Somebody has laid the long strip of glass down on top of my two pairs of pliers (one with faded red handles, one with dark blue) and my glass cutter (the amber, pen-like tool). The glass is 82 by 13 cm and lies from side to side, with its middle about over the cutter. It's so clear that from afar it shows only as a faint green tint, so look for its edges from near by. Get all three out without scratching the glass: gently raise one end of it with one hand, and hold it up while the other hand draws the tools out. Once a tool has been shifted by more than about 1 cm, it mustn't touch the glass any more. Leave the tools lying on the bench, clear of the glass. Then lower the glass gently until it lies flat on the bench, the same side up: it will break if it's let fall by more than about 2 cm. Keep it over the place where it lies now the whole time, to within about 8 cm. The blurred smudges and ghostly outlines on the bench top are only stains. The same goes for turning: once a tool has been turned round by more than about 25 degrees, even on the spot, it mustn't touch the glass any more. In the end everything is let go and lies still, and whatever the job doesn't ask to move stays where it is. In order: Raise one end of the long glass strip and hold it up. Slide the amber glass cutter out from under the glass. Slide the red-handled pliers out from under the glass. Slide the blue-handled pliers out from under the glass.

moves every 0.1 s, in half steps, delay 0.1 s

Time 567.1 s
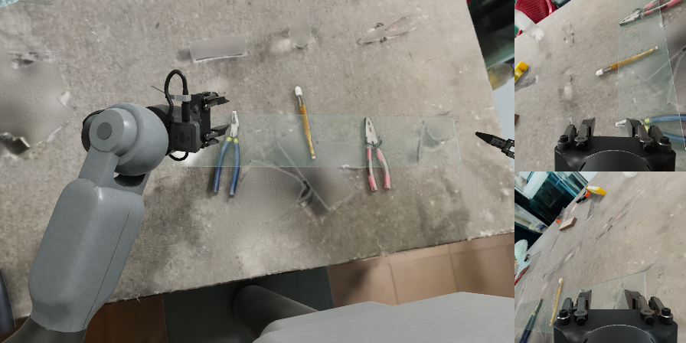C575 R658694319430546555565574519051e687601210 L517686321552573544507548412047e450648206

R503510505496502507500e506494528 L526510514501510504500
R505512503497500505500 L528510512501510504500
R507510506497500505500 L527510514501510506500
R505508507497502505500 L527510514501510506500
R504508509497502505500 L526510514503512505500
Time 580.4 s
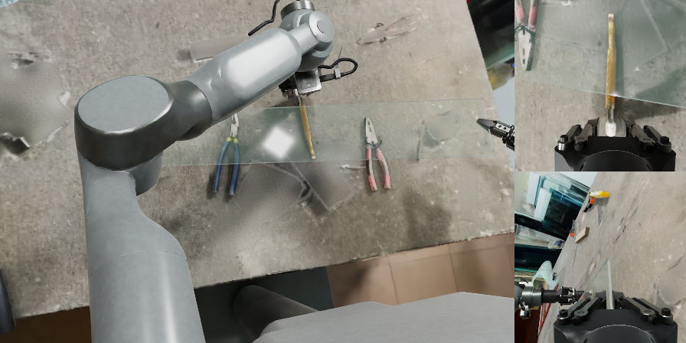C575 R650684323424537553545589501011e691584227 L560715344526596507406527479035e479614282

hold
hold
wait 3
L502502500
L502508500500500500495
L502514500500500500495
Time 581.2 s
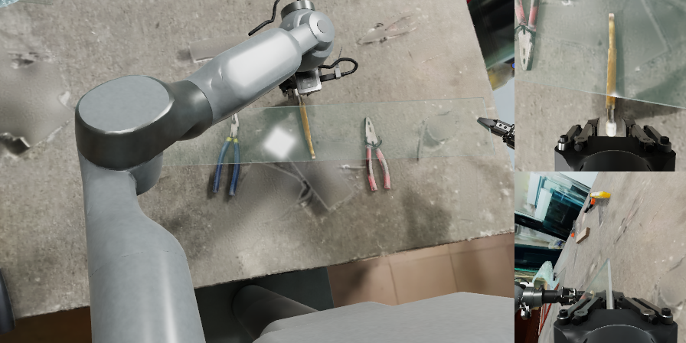C575 R650683323424537553545589502011e691584227 L560715344527596507406527479034e479614282

L500512498500500502467
L501508496498500502469
L501504496498502500480
L497504497500500500484
L497504497500500500484
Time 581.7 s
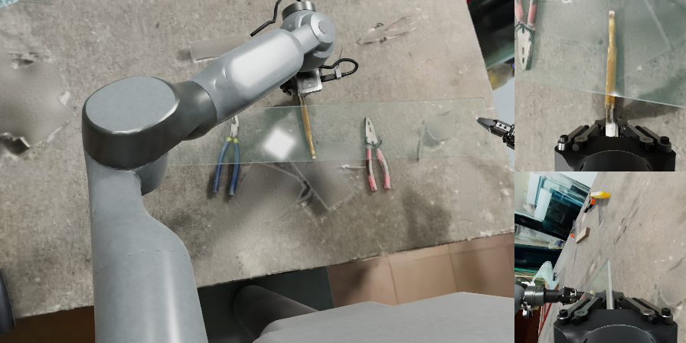C575 R650683323424537553545589502011e691584227 L561716345526596507406527479016e480614282

L497504497500500500484
L492498506502496502490
L486490515503492503490
L473490539509484504490
L462490561513478505490
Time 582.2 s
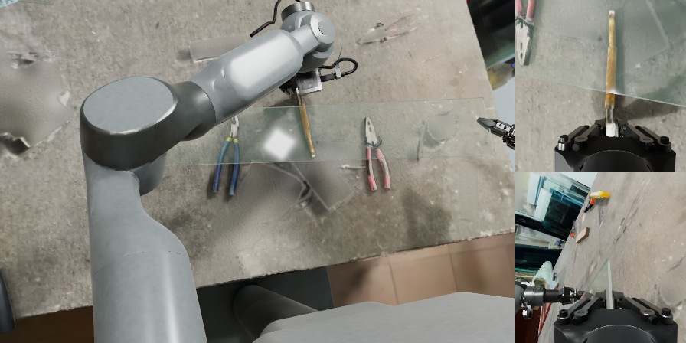C575 R650683323424537553545589502011e691584227 L559716347525596510407526476016e480614282

L471492547512484503490
L469494548511482505490
L464496558513478505490
L467496554511480505490
L469496555513480505490e509514496
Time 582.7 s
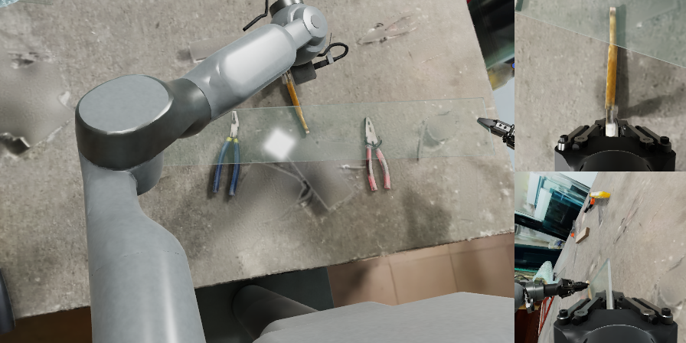C575 R650683323424537553545589502011e691584227 L551715358518596523410526464016e479614282

L467496562515478505490e513516495
L476500544510482502490
L474504541510482502490
L473506547512480503490
L483504529508488502514
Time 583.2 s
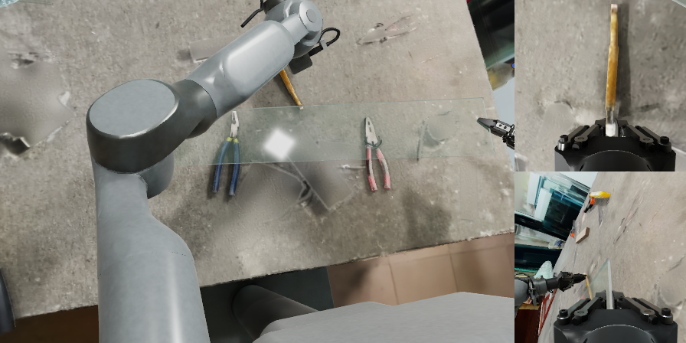C575 R650683323424537553545589502011e691584227 L543715372509593536417527451016e482616281

L493500511502496500511
L501498504500500500510
hold
L504498501
L504498501
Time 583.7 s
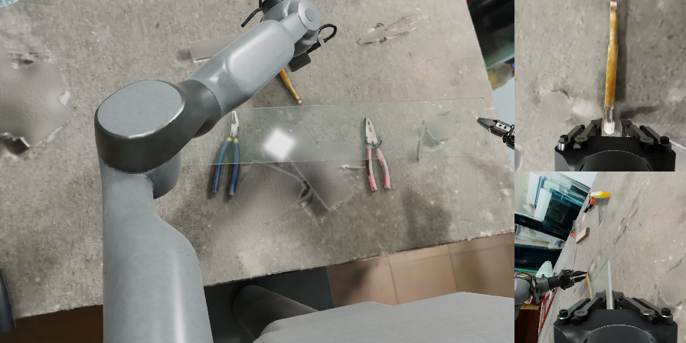C575 R650683323424537553545589502011e691584227 L541716374507592538419527448026e483617281

L503498503
L500474492500500500507
L496450481500500500507
L508436473502500498505
L524440465
L527466473
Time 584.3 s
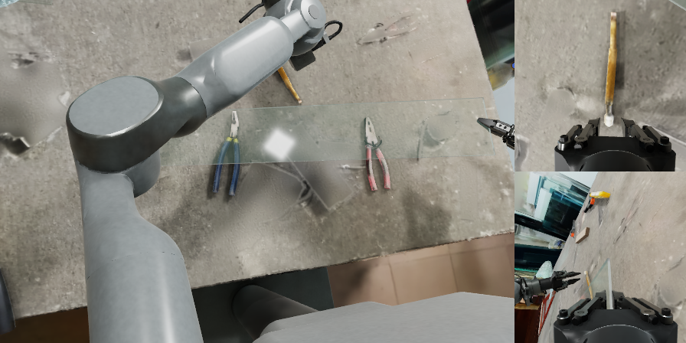C575 R650683323424537553545589502011e691584227 L541707370506592538419527448033e477614281

L512486492
L494500501
L494500501
L496500501
L496500501
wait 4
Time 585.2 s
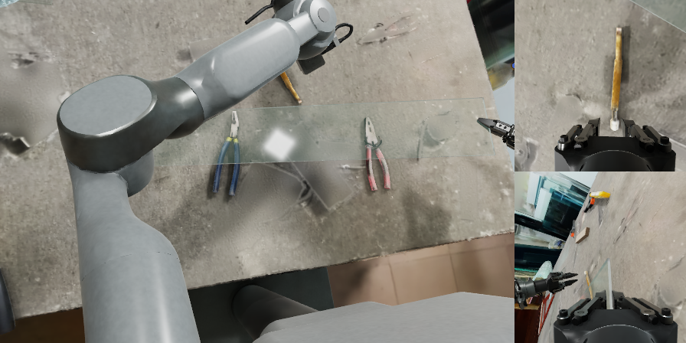C575 R650683323424537553545589502011e691584227 L544704368507592538419528449033e475613281

hold
L518476467498506498500
L537454437497510497500
L557438421497516493500
L564436418498516491500
L547450427499514494500
L546460434499514496500
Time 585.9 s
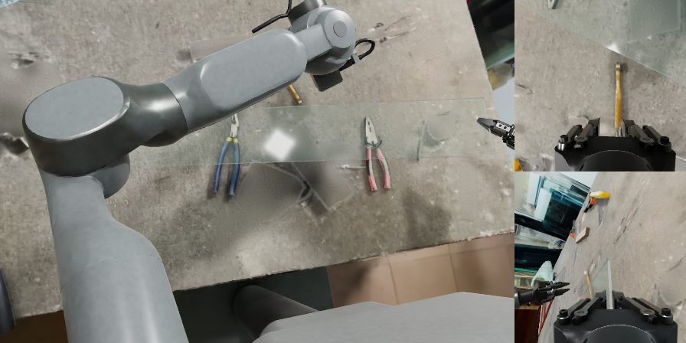C575 R650683323424537553545589502011e691584227 L552693353513593535416529454033e469612279

L541468438497512495500e492508492
L529478462499508496500e495506495
L529488455499508496500
L534490442499508496500
L543488430497512495500
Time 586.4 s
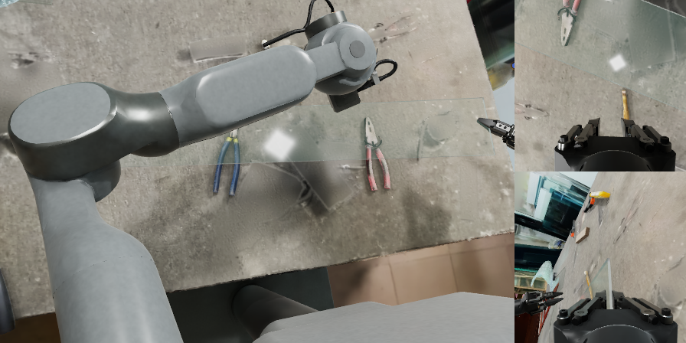C575 R650683323424537553545589502011e691584227 L560686340519593533414532461033e466612278

L530494451497510497500
L527498455497508497500
L534500442497510497500
L543502428497512495500
L529502453499508496500
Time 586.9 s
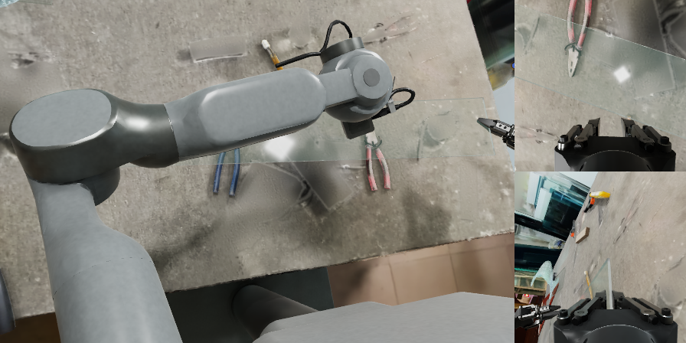C575 R650683323424537553545589502011e691584227 L567685327524593529412533466033e466613277

L529502453499508496500
L536500442499510496500e505498503
L543502430497512495500e509498504
L544498432497514495500
L544498432497514495500
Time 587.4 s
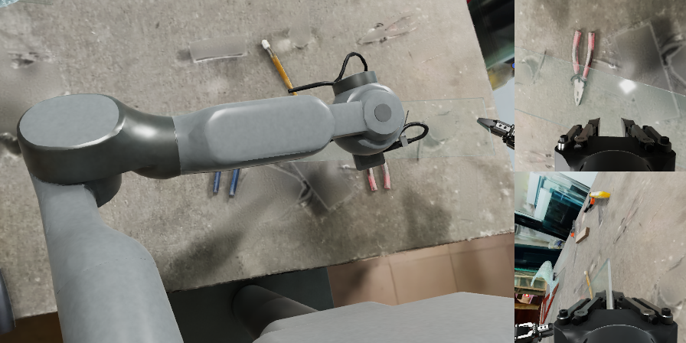C575 R650683323424537553545589502011e691584227 L575685314529592526411535472033e467614277

L543500430497512495500
L545502430497512495500
L545502430497512495500
L542502432497512495500
L544518440497512495500
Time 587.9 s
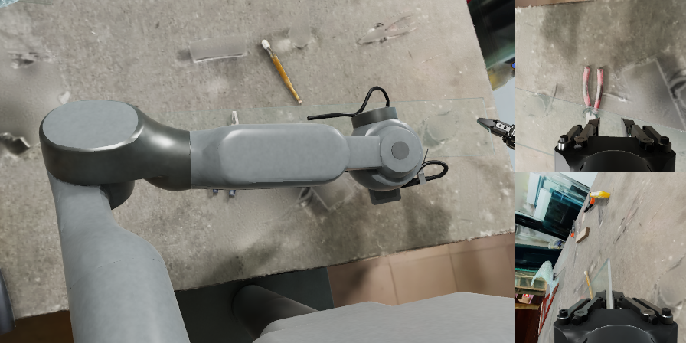C575 R650683323424537553545589502011e691584227 L584685299534592521410538480033e471617277

L549534448497512495500
L535530465497508495500
L528538484498506498500
L527548498500506498500
L526552494
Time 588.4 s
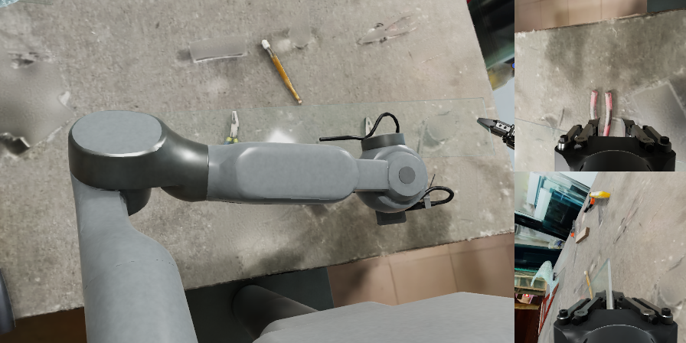C575 R650683323424537553545589502011e691584227 L593692291539591517410541486033e476622276

L515532497e514528485
L515524497e512528484
L517524498497502497500
L517524498
L512520501
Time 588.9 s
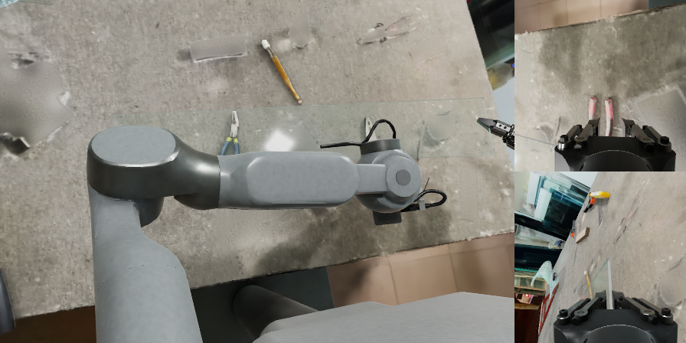C575 R650683323424537553545589502011e691584227 L596700291540590516410542487033e479627274

L513516497
L511514496
L509512496e507518487
L509510496500504500500e507520485
L509510496
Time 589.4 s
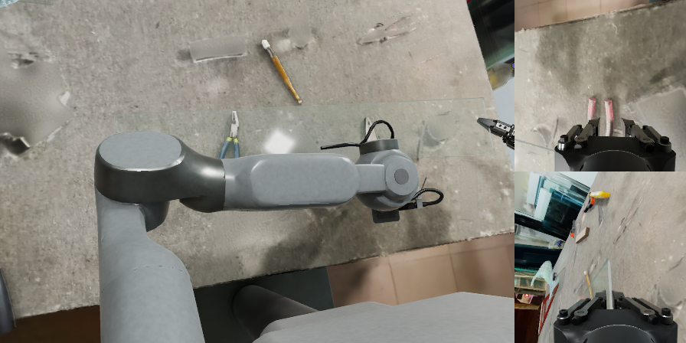C575 R650683323424537553545589502011e691584227 L598704292540590515410542487033e481629272

L509508498
L509506498
L509502496
L508502494
L506500493
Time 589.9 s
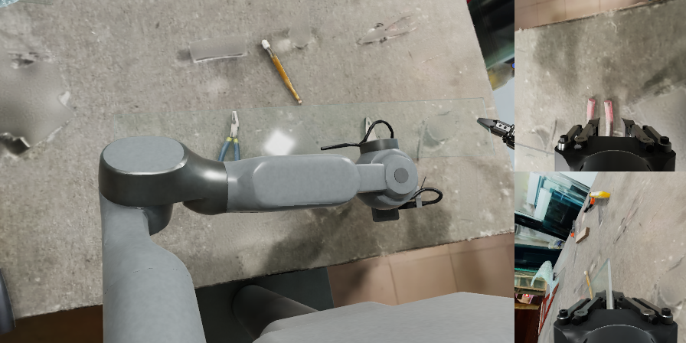C575 R650683323424537553545589502011e691584227 L599705292539591515410541488033e482631271

L506500493
L505500495
L505500495
L505500495
L503500497
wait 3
L508514502
L516526504
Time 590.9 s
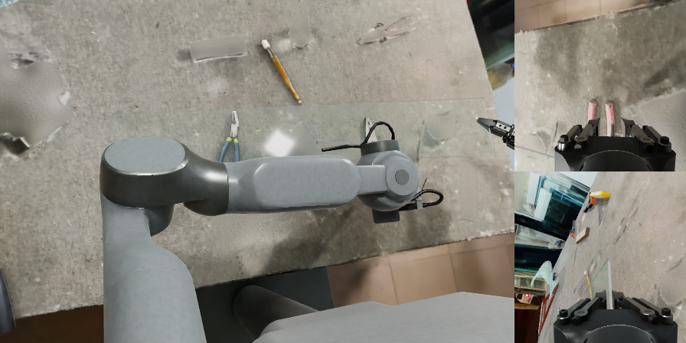C575 R650683323424537553545589502011e691584227 L600706292540590515410542488033e482631271

L515536505
L513536507
L509532506e514524483
L507528504e513524480
L505524503498498500493
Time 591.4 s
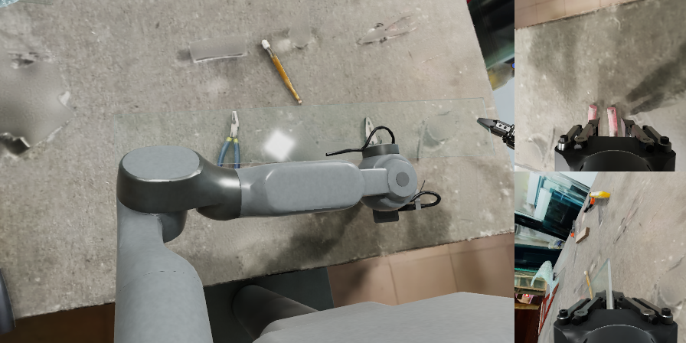C575 R650683323424537553545589502011e691584227 L603713293540590515410542489033e487634269

L503518505500498500493
L499510506500500500469
L498508502500500500472
L498504502500498500483
L496504501500498502483
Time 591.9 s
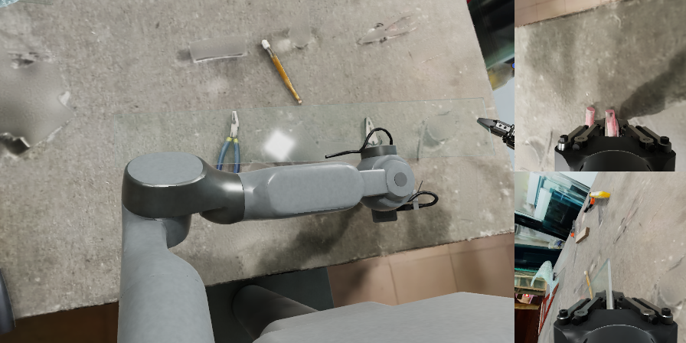C575 R650683323424537553545589502011e691584227 L605716293541590515410542489018e488636268

L496504501500500502483
L487498495500506502490
L478492487500514502490
L468490478500522500490e460494497
L465490476500528498490e454494494
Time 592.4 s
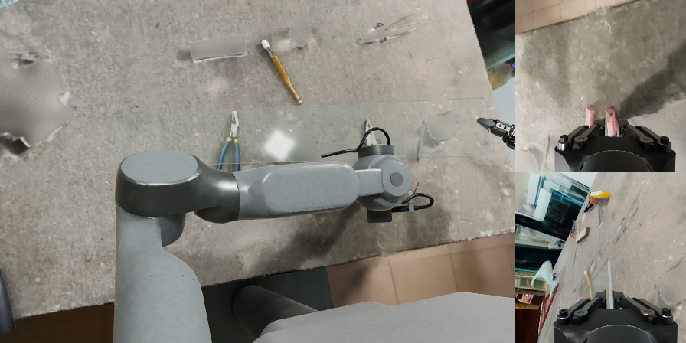C575 R650683323424537553545589502011e691584227 L602716291541591511409541495018e485635268

L462490471500532498490
L460490468500536500490
L458490470502538500490
L456492469502538498490
L454494467500538498490e457478500
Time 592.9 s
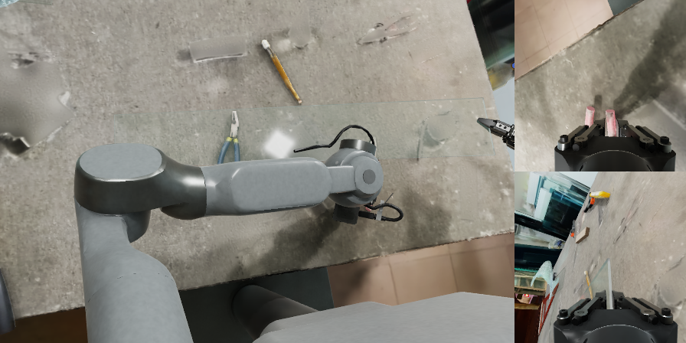C575 R650683323424537553545589502011e691584227 L591715282542591498412542524017e474631269

L452494467500536500490e460474503
L456494467500534500490
L458494470502536498490
L461496473502532498490
L463498473500530500490e488440534
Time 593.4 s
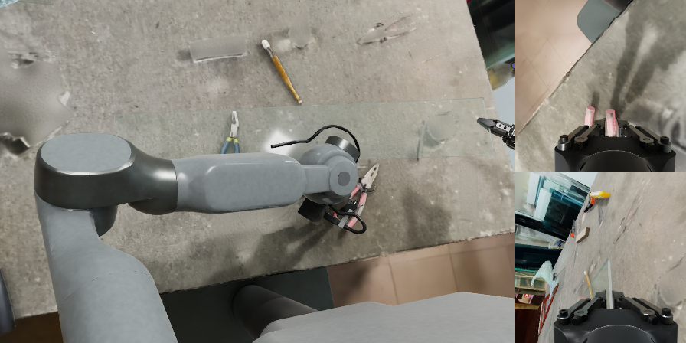C575 R650683323424537553545589502011e691584227 L579715273540590484425542551017e465624270

L470498477500526500490e497434542
L470500487502524500490
L484500490500512500514
L495498497500502500511e502486509
L499496504502500500509e502488509
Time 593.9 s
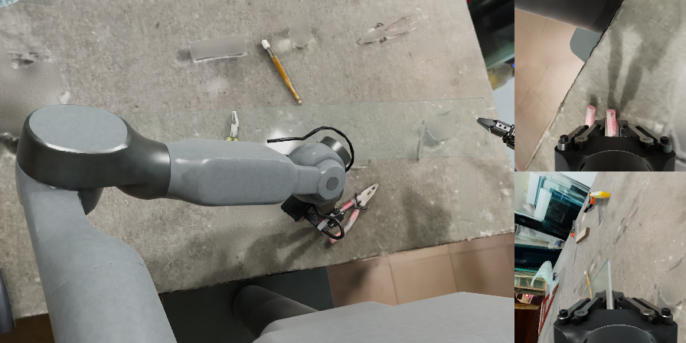C575 R650683323424537553545589502011e691584227 L573715268536590477435542563021e463615275

L501496504
L503498503
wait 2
L492476508
L482452514
L466442521e471426518
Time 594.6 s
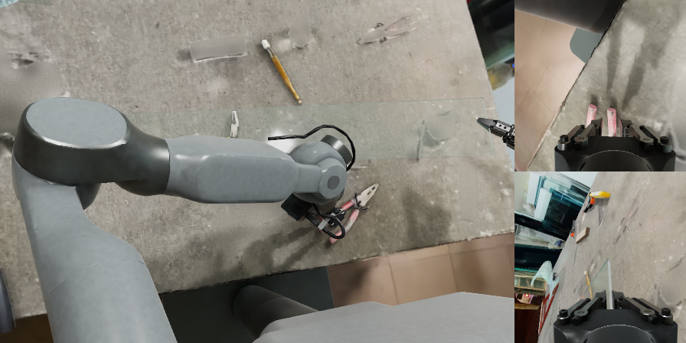C575 R650683323424537553545589502011e691584227 L572712269536590477435542564026e463612276

L455444518e467414517
L466468513
L487490501
L499500494
hold
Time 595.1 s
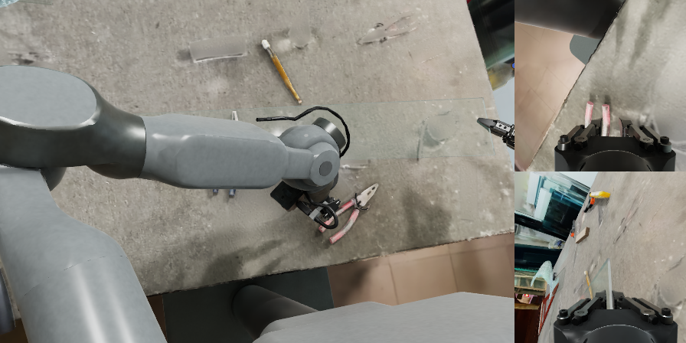C575 R650683323424537553545589502011e691584227 L566703272536591478435542564026e457600278

hold
hold
L471502510503488507512
L442502520507476514512
L454502514506482512509e485460503
L457500509506484512511e492456506
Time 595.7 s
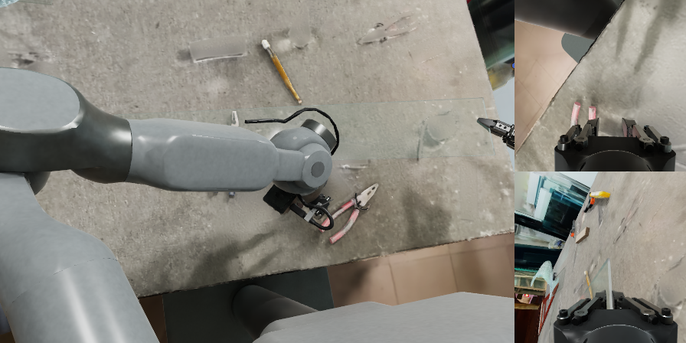C575 R650683323424537553545589502011e691584227 L560704274533593484427536558037e454598277

L440500519509478516509
L454500512504484511506
L456500513504484509510
L442502522509476514509
L454502514506482512506
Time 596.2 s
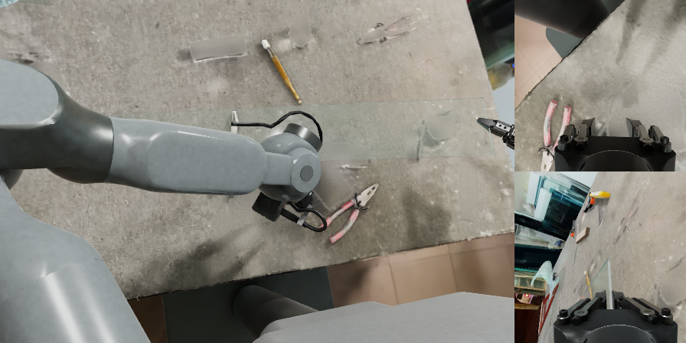C575 R650683323424537553545589502011e691584227 L547704279524597494414524546051e450592276

L459500509504484511510
L440500519507476514509
L454500514506482512506
L454502512506484512509
L447504519508480512508
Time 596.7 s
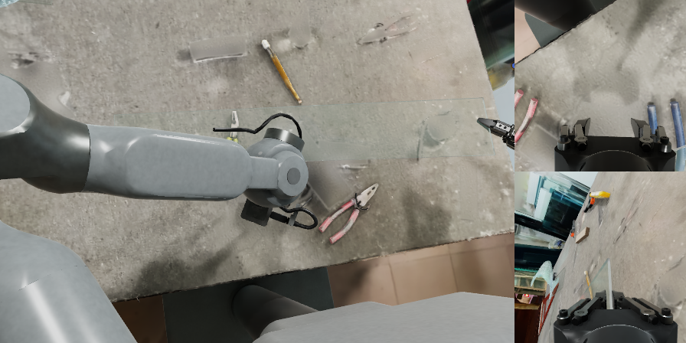C575 R650683323424537553545589502011e691584227 L535705282514599502406513531063e446590273

L443504518506480512505
L452506514504486509500
L460506513503490507500e480510481
L464506512503492505500e480512479
L473506508501492504500
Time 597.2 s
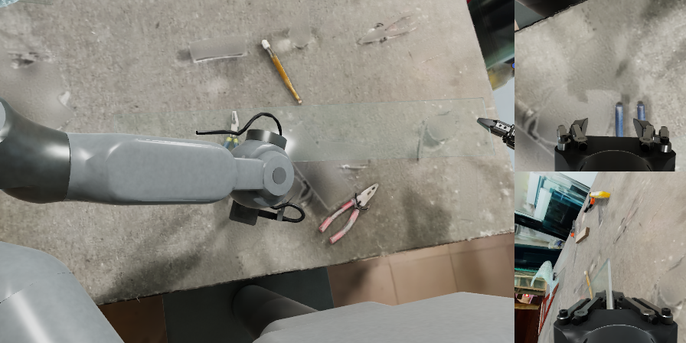C575 R650683323424537553545589502011e691584227 L523706286505600508402504518069e442590270

L478504507501494504500
L482504506
L484504507502496502500
L487504505
L487504505502496502500
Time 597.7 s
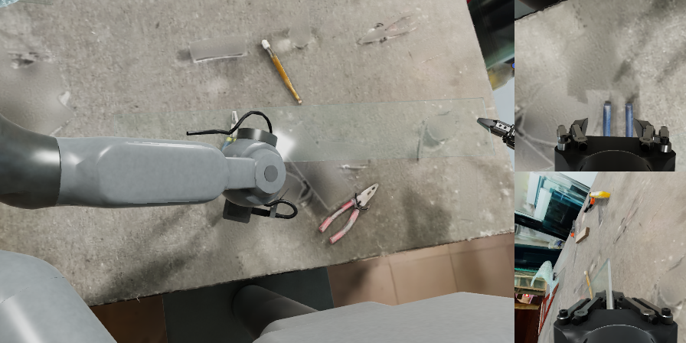C575 R650683323424537553545589502011e691584227 L519706288503600509401501515069e440591268

L487504505
L487502505
L489502504502498502500
L493502503
hold
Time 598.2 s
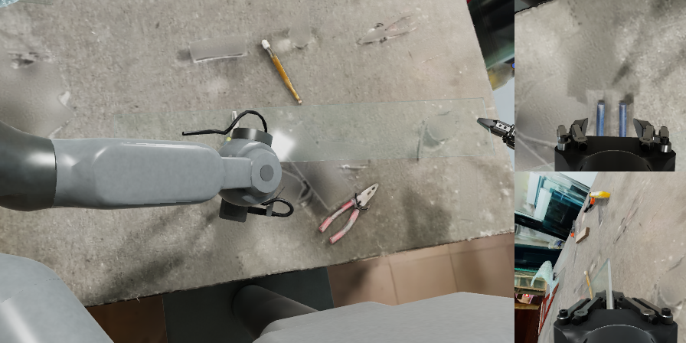C575 R650683323424537553545589502011e691584227 L517707288501599510401500513069e439591267

hold
hold
L498514502
L497528503
L497536503
L499534504
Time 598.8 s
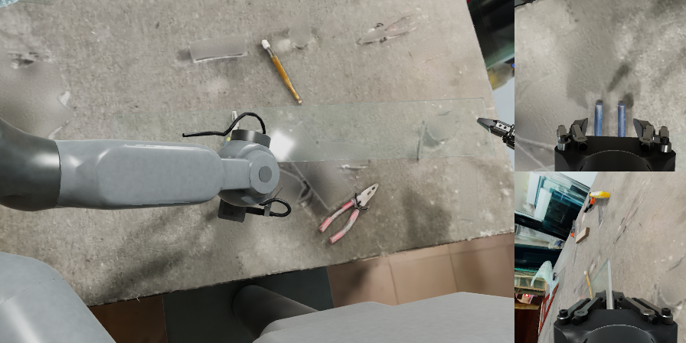C575 R650683323424537553545589502011e691584227 L516710289501599511401499513069e440592268

L500528502
L500524502
L500516502
L500508502
L502502500500498500460
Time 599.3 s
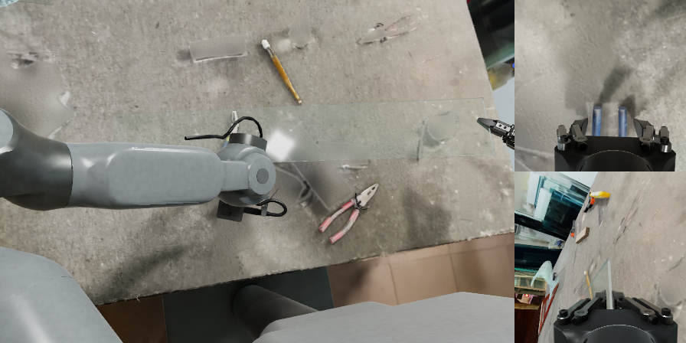C575 R650683323424537553545589502011e691584227 L516716290500599510401499513069e441595268

L502502500500498500460
L500502500498500500460
L500500500498500500460
L500500500500500500460e495506493
L500500500500500500460e495508493
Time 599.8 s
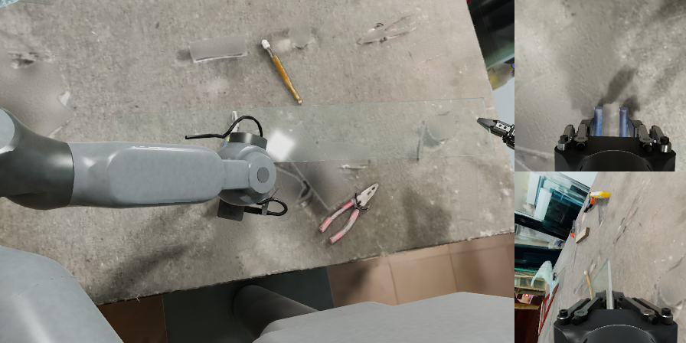C575 R650683323424537553545589502011e691584227 L516716290500600510401499512051e441595268

L494496492500506498490
L485488484500512500490
L472488469500520500490
L469490464500528500490
L459494454500530500490
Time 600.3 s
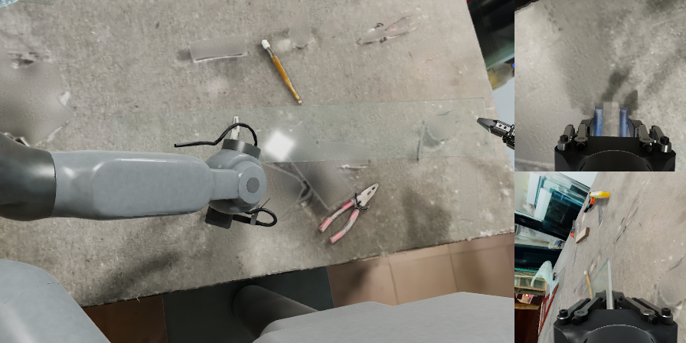C575 R650683323424537553545589502011e691584227 L512715285502600510403499523051e437594264

L462492452500532500490
L457494447500534500490
L459494448500536500490e460476452
L457496447500534500490
L461496448500534500490
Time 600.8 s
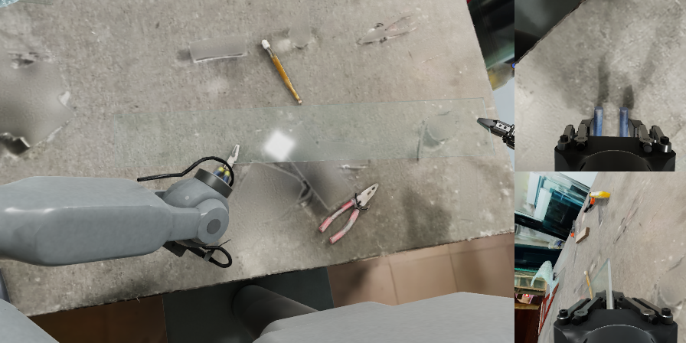C575 R650683323424537553545589502011e691584227 L501715273505599509415499552051e428587255

L462498452500530500490
L463500455498528500490e487460485
L467502464500524500490e496460499
L472502471502522502490
L488500483500512500514
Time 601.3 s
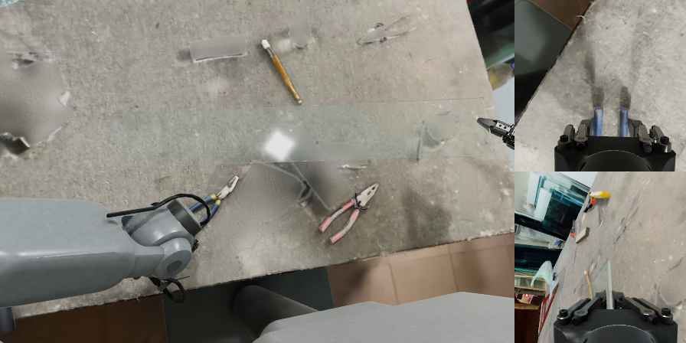C575 R650683323424537553545589502011e691584227 L492715263507599508431499572051e423579249

L497498493500502500512
L501496504502500500511
L502498502
hold
hold
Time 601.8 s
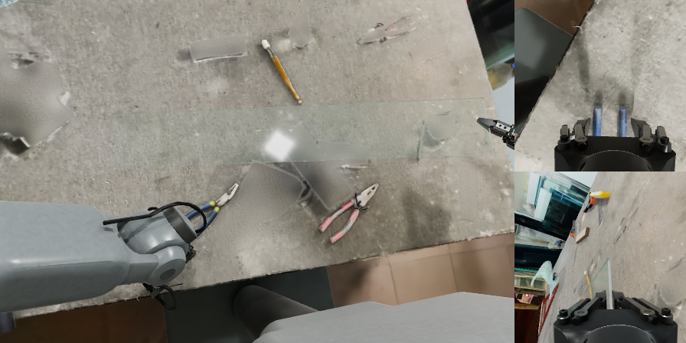C575 R650683323424537553545589502011e691584227 L491715261507600507433499574062e423578248

hold
L498472498500500500509
L497448497500500500509
L480438499500500498507e488432471
L462442497e488422462
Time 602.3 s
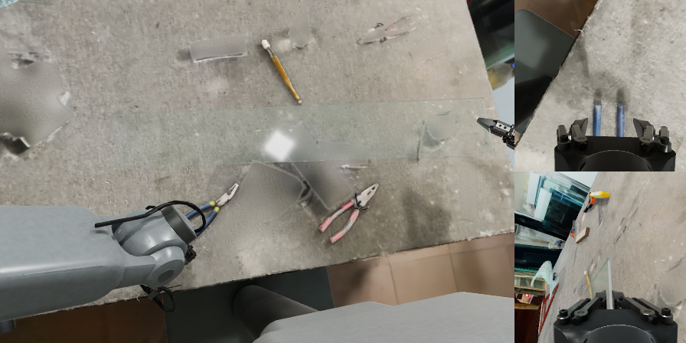C575 R650683323424537553545589502011e691584227 L490709261507599507433500574070e421574245

L469466503
L490490500
hold
hold
hold
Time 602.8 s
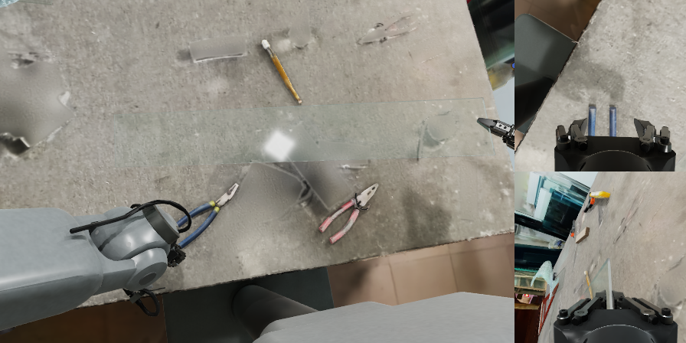C575 R650683323424537553545589502011e691584228 L486703261508599507433500574071e420565240

hold
R502510498 L500496500
R504518499 L500492502
R506526501 L498488502e514474522
R507528504 L498488502e519466527
R507524506 L498490502
R506520510e496564454 L498490502
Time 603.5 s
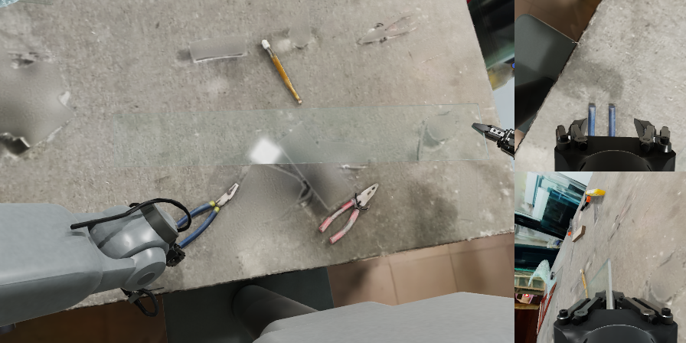C575 R651689322424538553545589501011e690585233 L485701261508599507433500574071e422560243

R506524510e492574447 L498490502
R508524510503504503500 L495488503e515472516
R506516510 L496492501e517472522
R506516508 L493492503
R507522506e486550478 L494490501
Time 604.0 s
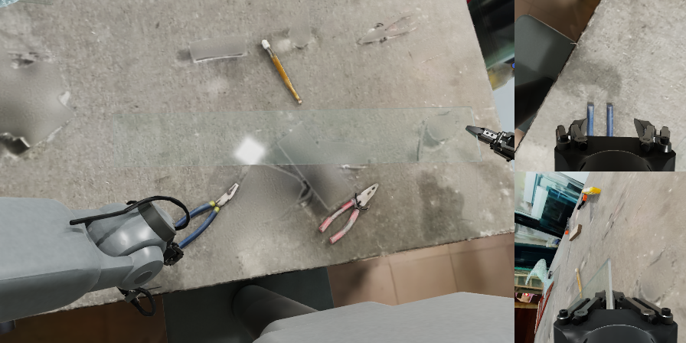C575 R651695323424537553545590502012e689598225 L485699261508599507433500574071e424555245

R507530504e483560476 L495488505
R506522508 L495490505e510478509
R505520507 L493490505e512476509
R505524505 L491488504
R505530503e479548491 L490488506
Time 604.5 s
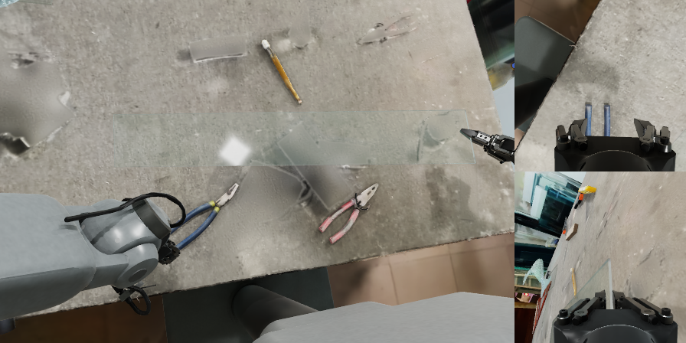C575 R652701323424537553544590502012e685608223 L483696262508599507433500574071e425551245

R505526503e480546489 L490490506
R505522507 L488490506500500502506
R505524507 L488490506500500502506e508478500
R503528505 L488488508500500500505e508476500
R503520505e482532498 L490492506
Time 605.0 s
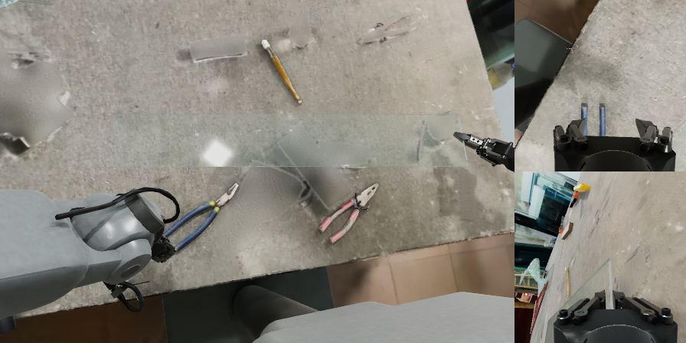C575 R653708323424537553544590502013e681617223 L481694263507600507433500575076e425547243

R503522503e480534496 L488492508
R503524505502502500504 L486490509
R503524505 L485490511
R501522504 L488492509
R502522502 L486492509
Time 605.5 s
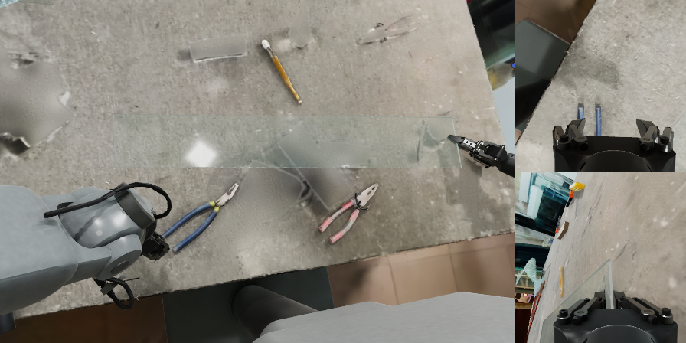C575 R653714323424537553545590502013e678624224 L478692264507599507434500575077e426543241

R502512500500502500514e484522496 L490494506
R502500500500500500505e490516490 L493498505
R501490504502502490512
R500492500501502480507
R501490494502498472510
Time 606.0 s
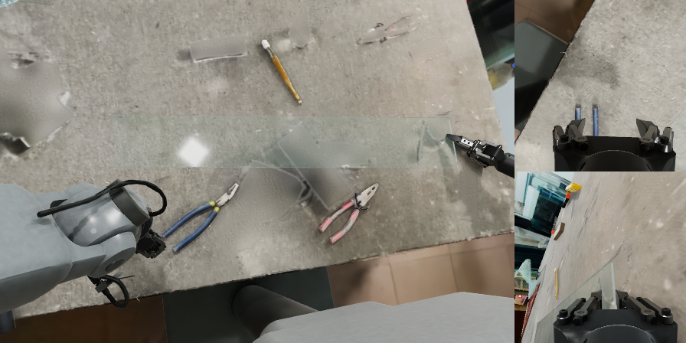C575 R653715324426540554549587501024e676625222 L477691265507599507434500575077e426542240

R506494493501498467506
R510496494502498466505e533434471
R512496494502498466500e534430479
R512498491500496473500
R518502492499498479500
